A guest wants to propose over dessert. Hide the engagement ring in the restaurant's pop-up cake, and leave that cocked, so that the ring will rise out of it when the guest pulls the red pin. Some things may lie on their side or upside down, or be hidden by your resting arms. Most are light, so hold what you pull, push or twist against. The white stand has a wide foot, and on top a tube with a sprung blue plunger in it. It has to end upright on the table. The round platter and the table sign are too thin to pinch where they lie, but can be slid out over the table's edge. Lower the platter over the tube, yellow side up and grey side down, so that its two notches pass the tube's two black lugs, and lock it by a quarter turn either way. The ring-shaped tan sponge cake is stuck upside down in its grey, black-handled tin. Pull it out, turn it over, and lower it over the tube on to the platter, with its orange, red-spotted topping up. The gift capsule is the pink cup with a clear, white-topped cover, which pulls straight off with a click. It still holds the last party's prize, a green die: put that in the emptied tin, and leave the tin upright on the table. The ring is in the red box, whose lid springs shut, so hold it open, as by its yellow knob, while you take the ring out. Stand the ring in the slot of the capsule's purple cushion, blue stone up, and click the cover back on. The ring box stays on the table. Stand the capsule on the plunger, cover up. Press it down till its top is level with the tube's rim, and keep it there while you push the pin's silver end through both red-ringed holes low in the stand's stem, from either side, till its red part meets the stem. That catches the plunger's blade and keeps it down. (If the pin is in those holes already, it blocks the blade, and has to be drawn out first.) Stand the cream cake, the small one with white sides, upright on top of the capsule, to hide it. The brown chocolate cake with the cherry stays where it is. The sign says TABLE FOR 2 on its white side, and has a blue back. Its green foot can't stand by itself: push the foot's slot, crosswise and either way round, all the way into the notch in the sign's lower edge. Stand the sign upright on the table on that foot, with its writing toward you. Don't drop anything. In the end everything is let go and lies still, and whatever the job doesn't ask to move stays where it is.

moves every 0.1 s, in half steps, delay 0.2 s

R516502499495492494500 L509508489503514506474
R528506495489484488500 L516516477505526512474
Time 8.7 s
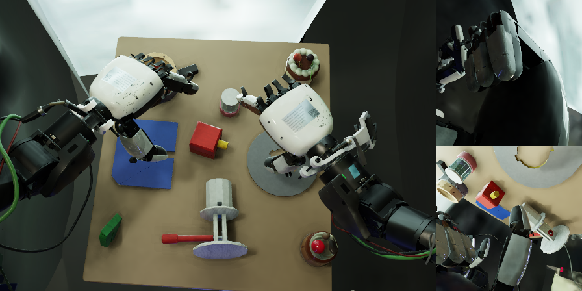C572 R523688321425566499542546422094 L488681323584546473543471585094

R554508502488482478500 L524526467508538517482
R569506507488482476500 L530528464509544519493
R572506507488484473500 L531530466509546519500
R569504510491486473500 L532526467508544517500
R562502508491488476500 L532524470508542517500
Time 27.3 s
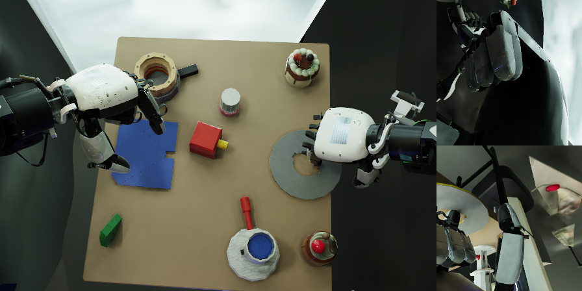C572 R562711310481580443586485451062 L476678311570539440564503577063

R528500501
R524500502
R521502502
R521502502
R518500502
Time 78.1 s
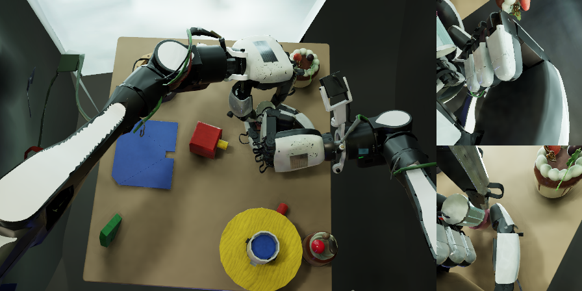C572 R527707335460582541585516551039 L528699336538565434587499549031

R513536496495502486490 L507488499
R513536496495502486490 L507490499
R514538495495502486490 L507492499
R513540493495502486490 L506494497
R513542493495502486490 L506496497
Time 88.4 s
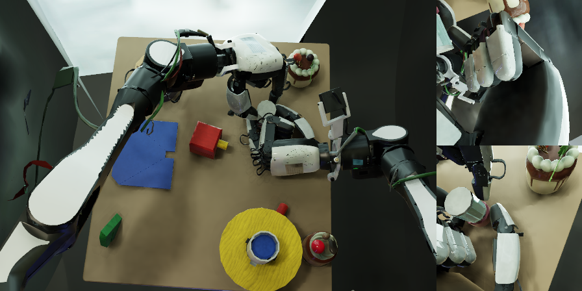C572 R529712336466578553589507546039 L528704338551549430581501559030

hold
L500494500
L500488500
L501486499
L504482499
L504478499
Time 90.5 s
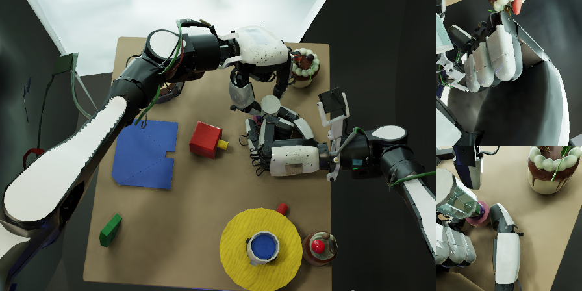C572 R528712335466578552588508546039 L529696338550549429581501558030

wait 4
R500500500501512499490
R500500500501524499490
R499500496497530500490
R500500492497530500490
R499500490497530500490
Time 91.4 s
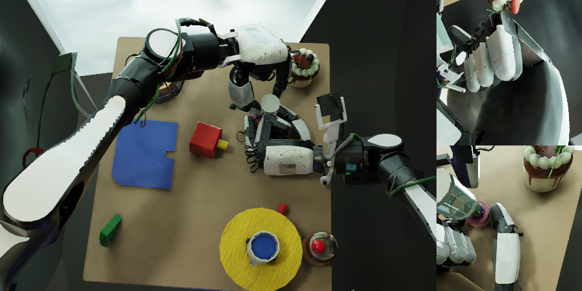C572 R528712337475577558595508531039 L529696338551549429581501559030

R499500490497530500490
R496500490497528500490
R496500490497528500490
R495500491499516501490
R493500490
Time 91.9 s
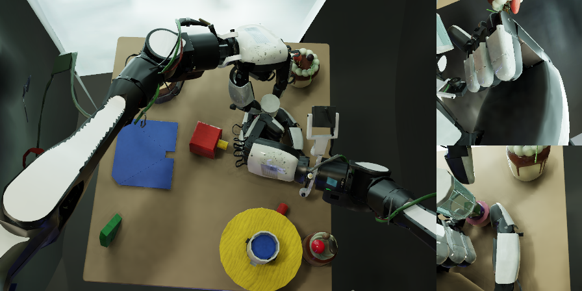C572 R529712337491578563600507506039 L529696338551549429581501559030

R495500494
R497500497
R497500497
hold
R499500499500500500521
R499500499500500500521
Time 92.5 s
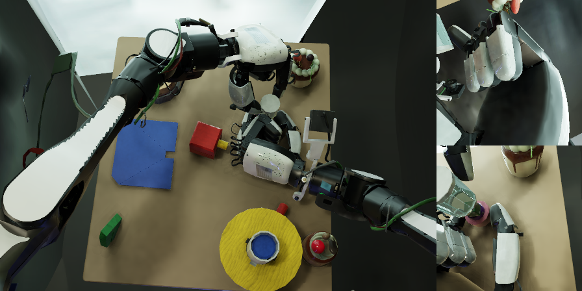C572 R528712336491578562600507505039 L529696338551549429581501559030

R499500499500500500517
R500500500500500500510
R501500501499500499508
R501502501499502499506
R501502501500502500505
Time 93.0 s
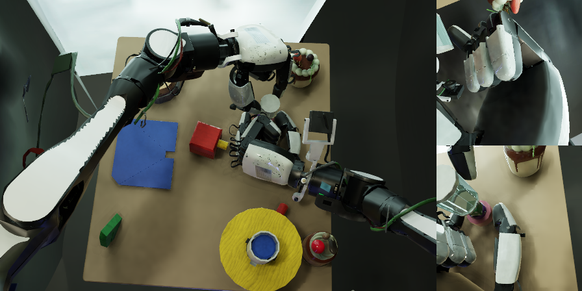C572 R528712335490578562600508506047 L529696338551549429581501559030

R501502501500500500505
R503502500500500500505
R500502500500500500505
R506484486500496500505
R509468472500490500505
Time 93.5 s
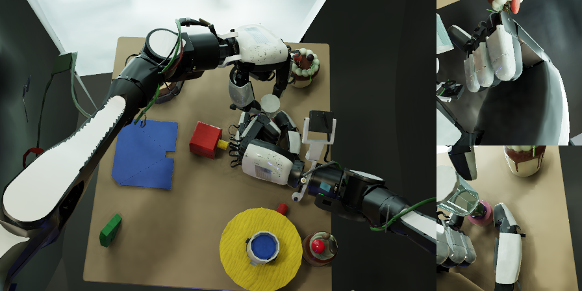C572 R528712335490578562600508505048 L529696338551549429581501559030

R513456466500488500505 L491492503
R515446475500490503500 L481484506
R523440501493504510500 L457462518503496500490
R533436524484518515500 L437448529504492499490
R539432551478530520500 L434450532504490499490
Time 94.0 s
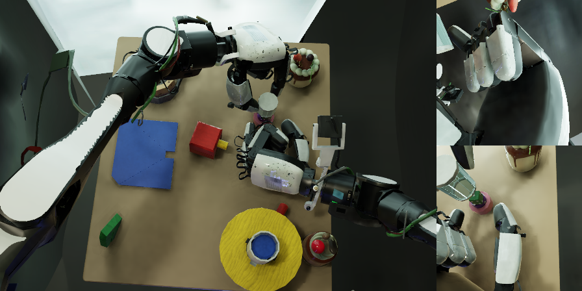C572 R531707329487582556599509510048 L526693339551549429581502559030

R546432564477536522500 L437462529504490499490
R547438574477540522500 L450480517503494500490
R544442577476542525500 L462490506499496501490
R540446578476544525500 L476498498
R540448578478544523500 L486504491
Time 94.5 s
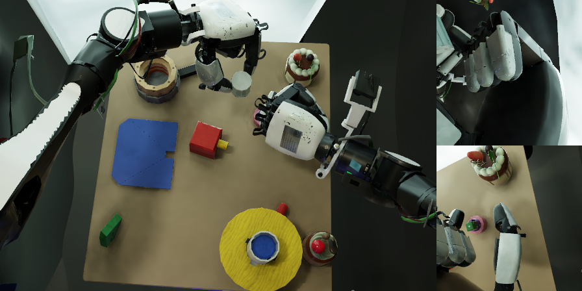C572 R541697342486592537593524474048 L513685344556550434576500564030

R533450576479542525500 L498510483496502501490
R526452574479542528500 L505514479494504503490
R513454570478542529500 L516518474494506503490
R505454567478540529500 L527520470493508501490
R495454559479538530500 L539522466494508500490
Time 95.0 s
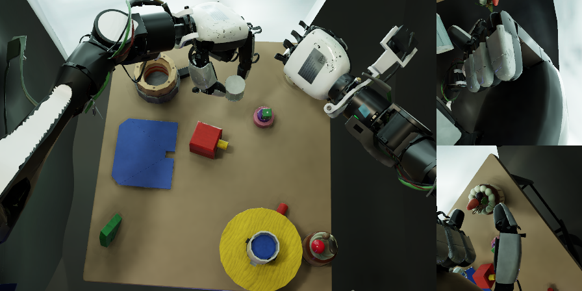C572 R551689358477595520569530434048 L513687341554549432577502563030

R491456555478538532500 L552524465494508500490
R486460546476538533500 L568528464494508500490
R484460542476536533500 L578532466496508498490
R482462533476536536500 L588540465497506500490
R485466531478536535500 L590548468
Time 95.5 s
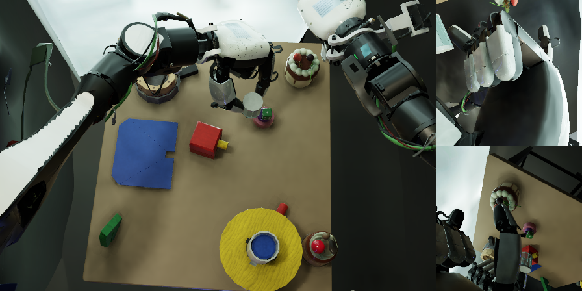C572 R551683368457590509534525409048 L524691334551546427581504559030

R496472528479536530500 L582552470
R505476528482536528500 L575554472497500503490
R506480524488528522500 L549548479
R508484520492520515500 L527542488
R501488513497510508500 L512544492
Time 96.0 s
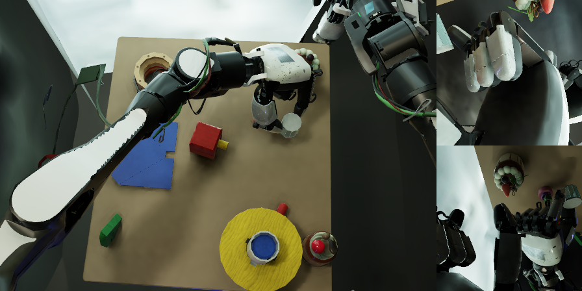C572 R552679373436576508498509400048 L542702328550546426581506558030

R495488510 L501550499
R493488507 L499536499
R493488507 L499520499
R494488505 L503506494
R494488505 L504502493
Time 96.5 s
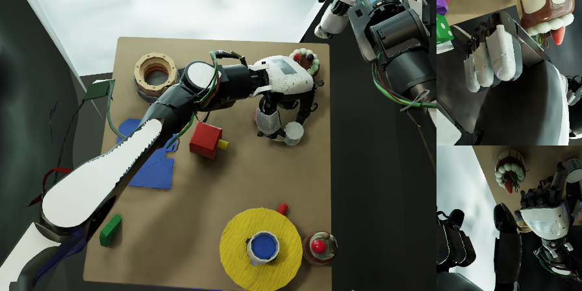C572 R552679373434575509494507400048 L541709329551546427580506560030

R496490504
R498494504
hold
hold
hold
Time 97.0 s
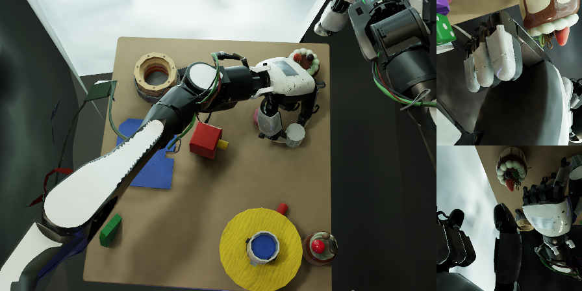C572 R551678374434574510494508400048 L542709329550546427580506559030

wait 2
L500504500
L499508499
L497512497
L496514496
L497514497
L497514497
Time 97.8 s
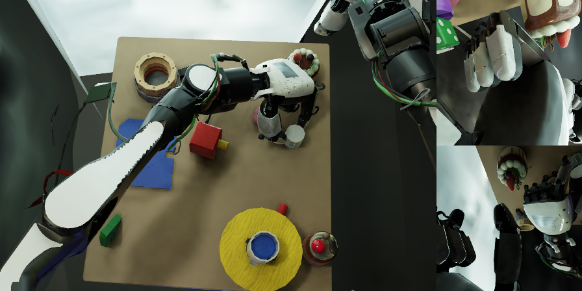C572 R551678374434574510494508400049 L542710328551545427580506559030

L497512497
L494512497
L496512496
L496512496
L494512497
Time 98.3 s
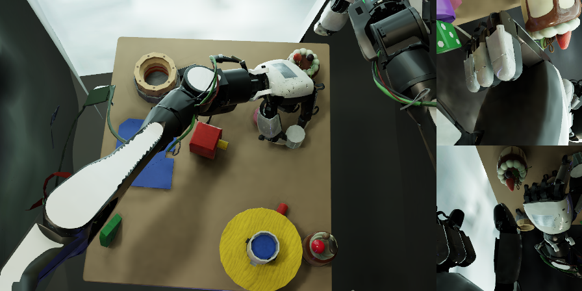C572 R551678374434574510494508400049 L542710328552544427580505559030

L494512497
L497510497
L500500500500500500490
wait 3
R500500500500500500483 L499500501500500500540
R499500499500500500483 L499502501500500500540
R501500499500500500489 L500500500500500500540
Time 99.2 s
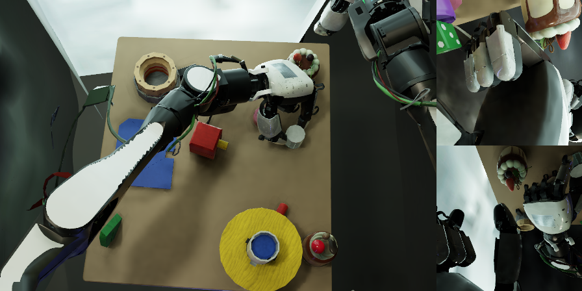C572 R551678374434574510494508400048 L542710328551545427580505559031

R501500499500500500495 L503490503500498497540
L505486506500498497538
L506488503500500497528
L503492503501500499518
L500498503500500500511
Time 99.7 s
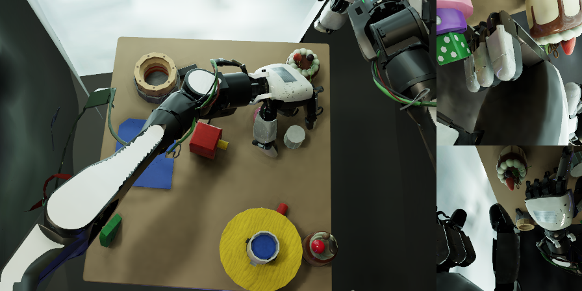C572 R551678374434574510494508400038 L542711327551545426581506559081

L499500501500500500507
L501500501500500500506
L500500500500500500505
hold
hold
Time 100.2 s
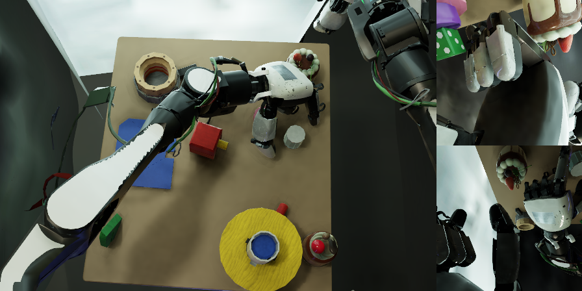C572 R551678374433574510494508400038 L542711328551545427580506559089

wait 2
L500476500
L500454500
R483506497499498499500 L487442509501496499500
R465512492496496496500 L469444523504490499500
R444522487495492494500 L425460545510474502500
R426528485492490494500 L392470563515462502500
R413534483493488496500 L367480572515448505500
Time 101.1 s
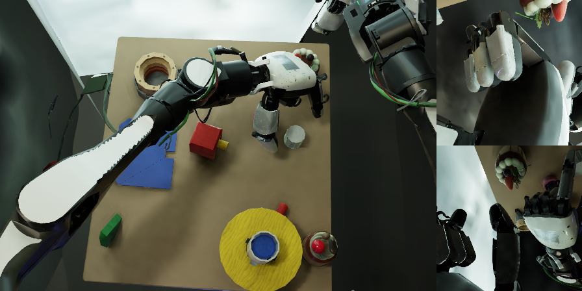C572 R548679373435575509495507400038 L539700330555546430577504564089

R407540480493490496500 L357490570512442508500
R406546478495488494500 L362498563511438512500
R405548477496488496500 L372502553508438514500
R400550475496486498500 L384500545505440517500
R398554472494486500500 L390500537502442520500
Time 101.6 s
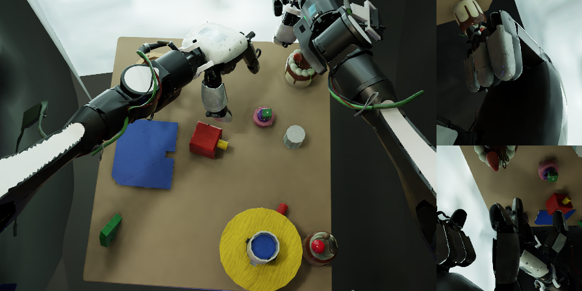C572 R529686370436577502502503400037 L510697347576557468539499592089

R393556471496486501500 L397496527499442520500
R392556469496486501500 L403490525498442518500
R392558469497488500500 L409490517499442517500
R392558472497490500500 L409492514501444518500
R407552477497490497500 L425500507499454517500
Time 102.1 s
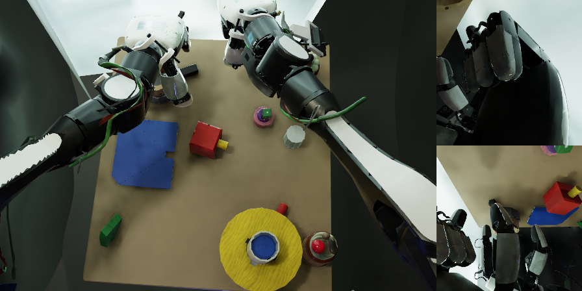C572 R507698364435576494510501401037 L486697354572569505491502600089

R421544480499492499500 L439504505498462513500
R451526488 L469504502498478507500
R478514494 L490502501500492503500
R497506500 L503502500
R504504502 L504502499
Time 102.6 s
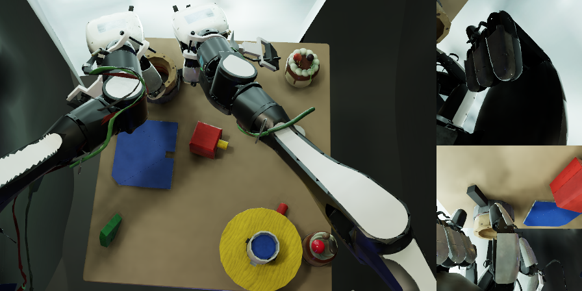C572 R491705361436576490516500401037 L473697355561576523464500593089

R503504500
R501504499
R501504499
hold
hold
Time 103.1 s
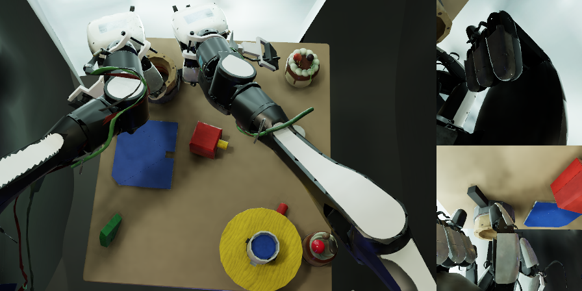C572 R492705361436576490515500401037 L473697355561575523464501593089

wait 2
R501510501 L500514500
R503520500 L501530501
R503528500 L500542500
R501530499 L500546497
R499528499 L500544497
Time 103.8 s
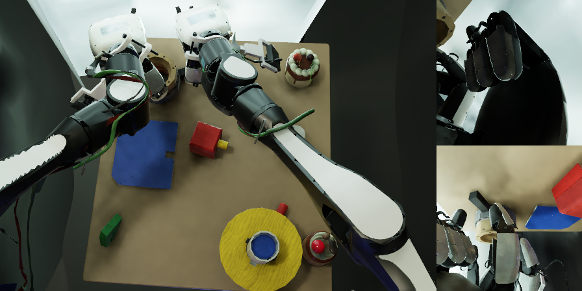C572 R494708362436577491514500401037 L474701355562575524464501593089

R497526500 L500544497
R497516500 L499528499
R496508498 L499514499
R496502498
R496502498
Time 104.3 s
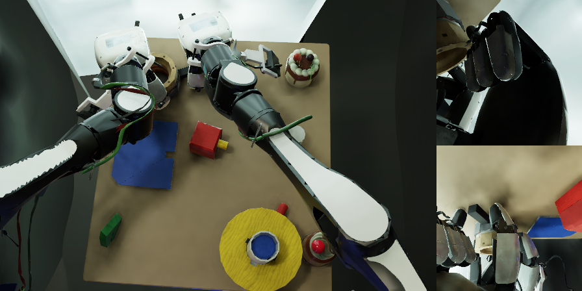C572 R494713362436577491514500401037 L474708355562575523464501593089

R496502498
R497502497
hold
hold
hold
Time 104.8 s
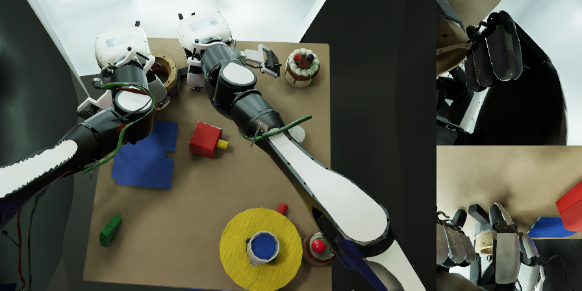C572 R494713362437577491514500401037 L474709355562575523464501593089

hold
R499500499500502500465 L500500500500502500460
R500500500500502500465 L499500501500502500460
R501498501501500499479 L499500501500500500460
R499498501500500500490 L497500500500498500460
R499498501500500500490 L496500501500498500460
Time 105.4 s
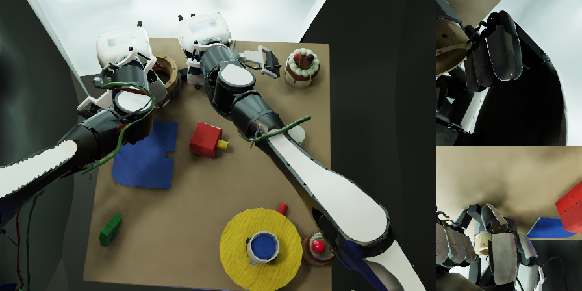C572 R494713362437577491514500401015 L474708355562575522466500594081

R499498501500500500490 L496498501500498500460
L496498501
hold
hold
hold
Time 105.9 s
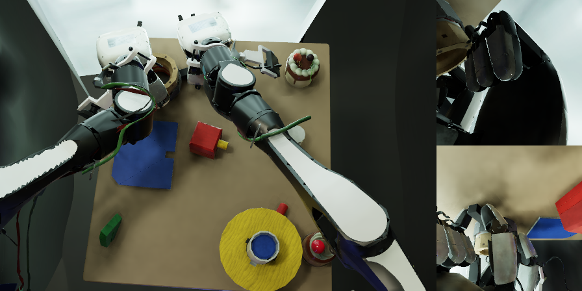C572 R494713362437577491515500401015 L475708355562575522466501594081

L500492500
L500482500
R500502500 L503476500
R504502502 L503468503
R506504500 L508464503
R506506500 L510468502503504497460
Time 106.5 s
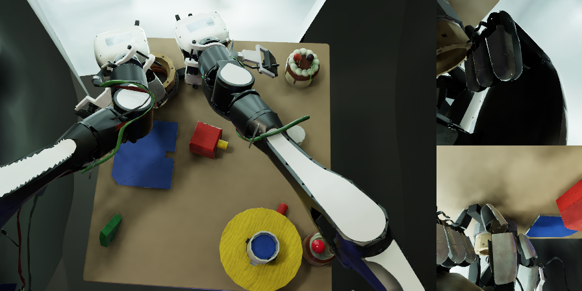C572 R492713362436576490515500401015 L473706355561576522464502593077

R506506500 L511472500503504497460
R507506502 L508474500501504499460
R500500500 L500500500500500500490
R500500500 L500500500
hold
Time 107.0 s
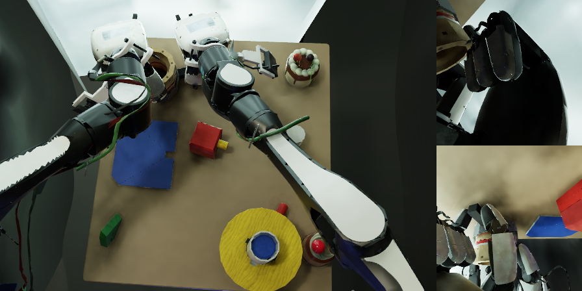C572 R493713362437577491515500401015 L474702355562575523463502593077

L504498499
hold
L506496497
R501500499500500503490 L509494495501506501490
R501502499 L512492495501508501490
L512490495501508501490
L513486496501508501490
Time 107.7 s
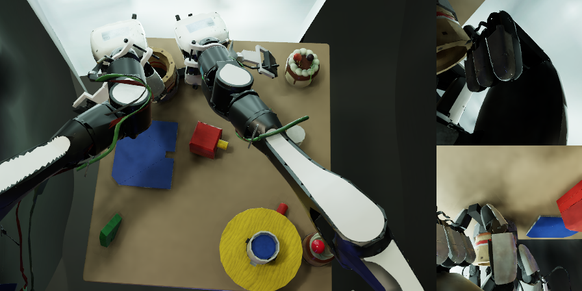C572 R493713362436576491515501401015 L474702354562575523464501593077

L511484498501506499490
L510480499
L507480499
R500504497 L507482499
L507488499
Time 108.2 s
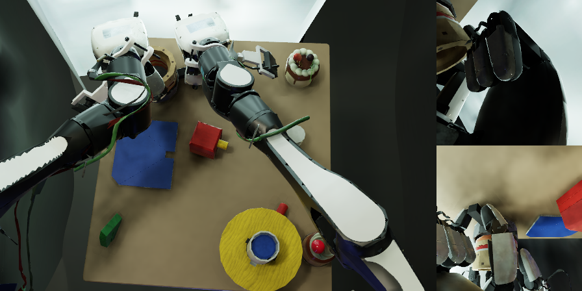C572 R493713362436576491515501401015 L474699354562576522465501594077

L509494497
L509496497
L510496499
L510496499
L507496499
L504498499
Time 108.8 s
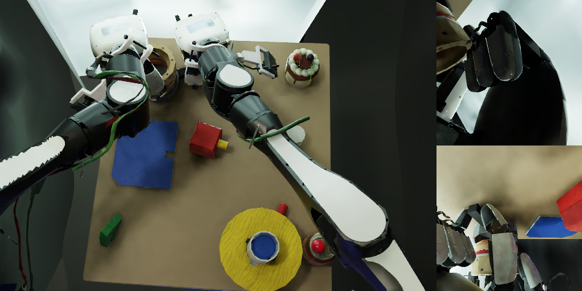C572 R493713362436576491515501401015 L474698354562575522465500594077

hold
hold
hold
R500502500500502500540
R500502500500502500540
R501502499500500500540
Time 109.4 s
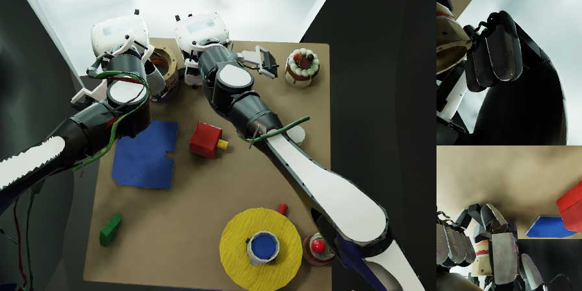C572 R493713362436576491514501401023 L475698354562575522466500594077

R500500500500500500540
R499502499500500500540
R496504496499498501540
R493504496499498501533
R494504497499500501523
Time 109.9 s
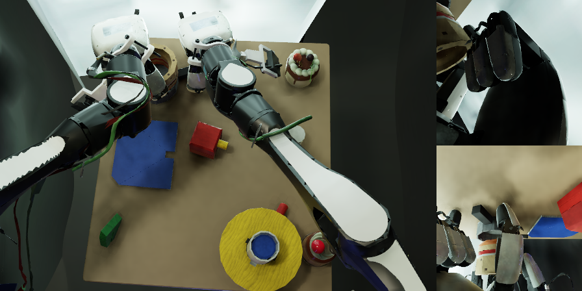C572 R494713362436577492514501401073 L475698354562575522466500594077

R494502497499500501514
R493502496500498500509
R492500497500498500506
R492502497499500501505
R492502497500500503505
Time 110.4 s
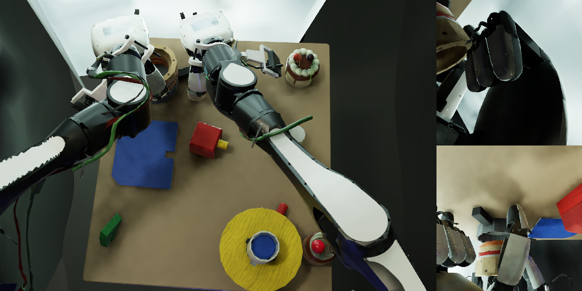C572 R495713362437577492514501401087 L475698354562575522466500594077

R494502497500500503505
R494502497
R494500497
R493478496 L500488500
R493456496 L500478500
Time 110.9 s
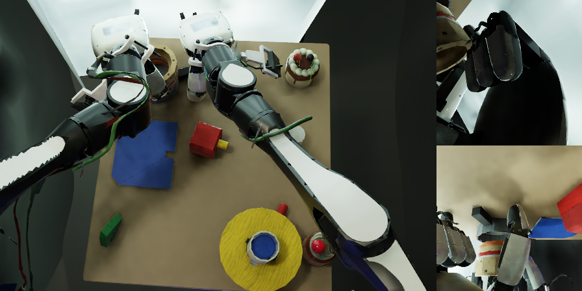C572 R494713362436577492514501401088 L475697354562575522466501594077

R499436496506488500500 L502470493495498494490
R508420503513478499500 L501468486488494490490
R524414505523464498500 L501474475479490481490
R537414504528458498500 L503480468474490475490
R546420490531452495500 L503484462470490473490
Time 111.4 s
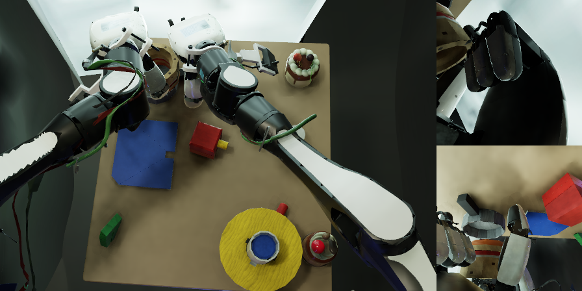C572 R492706357440579484531504405089 L476692350567573516465511593077

R546422482531452498500 L501484463470490473490
R545418472531450498500 L504482463471490472490
R544414468533452500500 L501482463471490472490
R544410462534452498500 L498482463470490473490
R543410458534452498500 L498482463468490472490
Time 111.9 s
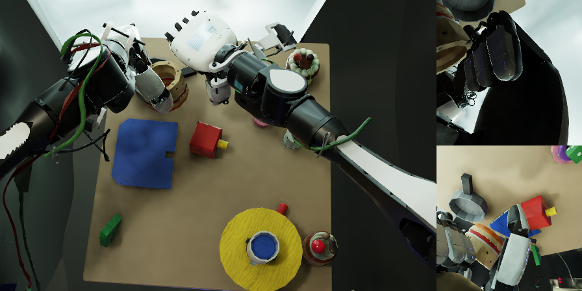C572 R499691348454587480572523435089 L480689338583555501468548582077

R543410455535452497500 L501482463468490472490
R541410451534454496500 L501482463468488472490
R539414448534454496500 L505480465468490472490
R537416446537454496500 L505478465467490471490
R536424442537454496500 L511476468467490471490
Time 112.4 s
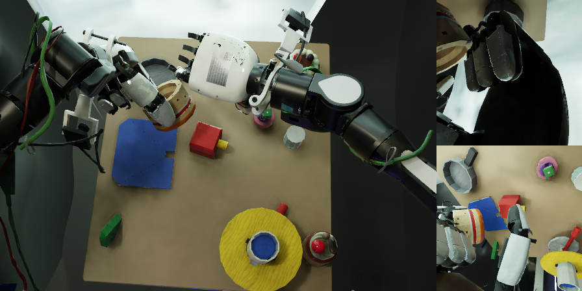C572 R504676335465593486592531474089 L483685328594534494478574564077

R532428437537456496500 L512476469466490472490
R529434435538456494500 L517474468466492472490
R526438432538456494500 L520474468464492470490
R527446429538456494500 L524470467463494472490
R524450429540456493500 L527470464463496472490
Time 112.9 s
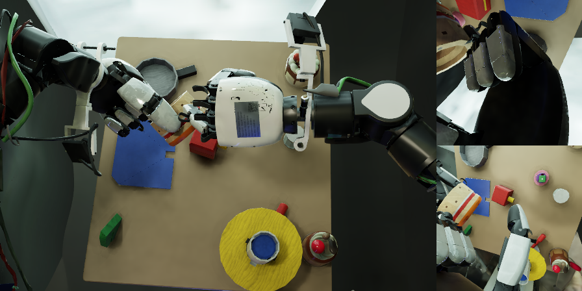C572 R508663318473596502594526523089 L489676319600504494499592538077

R522458430540458493500 L534466460460498472490
R518460434540458493500 L538462456457500472490
R518466440539460491500 L543460449459502473490
R516466447539460491500 L544458445460504475490
R514470459533466494500 L539462448464508479490
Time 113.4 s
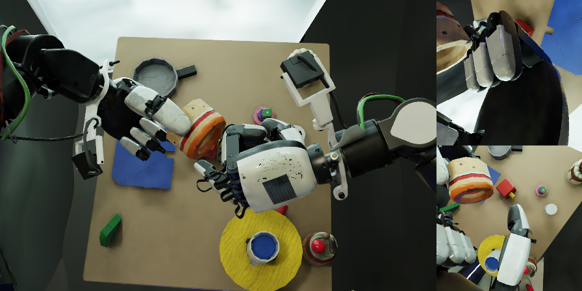C572 R511656299474593525575503566089 L498664308596474501526596503077

R512474469526472495500 L534466449470510482490
R510482488516488496500 L521484470483506491490
R507486502507498499500 L508498485493502498490
R507490507 L502504496
R507492510 L500504497
